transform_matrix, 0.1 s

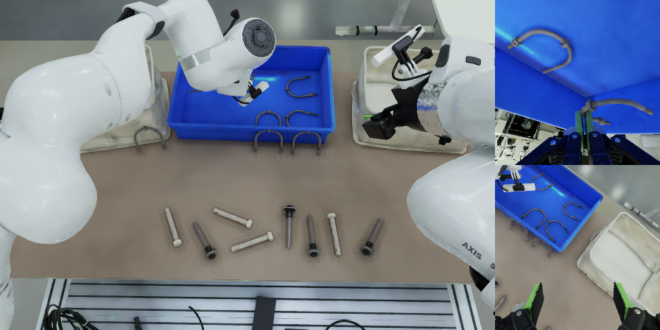R 445 -233 291, 64 16 -75, 53 -80 28, 86. L 720 117 90, 51 33 -80, -69 71 -15, 5. Camera -1 0 853, 49 3 -87, 2 -100 -2
right matrix: 0.562 0.526 0.638 0.445 0.574 -0.804 0.157 -0.233 0.596 0.278 -0.754 0.291; gripper: 0.086
left matrix: -0.513 -0.693 0.507 0.720 -0.627 0.705 0.331 0.117 -0.587 -0.148 -0.796 0.090; gripper: 0.005

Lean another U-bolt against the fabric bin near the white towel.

right gripper: 0.087
left matrix: -0.377 -0.770 0.516 0.696 -0.723 0.592 0.356 0.124 -0.579 -0.239 -0.779 0.120; gripper: 0.000
